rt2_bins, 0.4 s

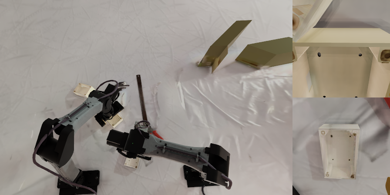R 115 21 129, 1 7 -100, -32 -95 -7, 94. L 308 156 24, 0 1 -100, 65 -76 -1, 94. Camera 42 -28 886, 39 -2 -92, -6 -100 0

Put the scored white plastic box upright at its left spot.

0 128 128 128 128 128 128 0 128 128 128 128 128 128 110
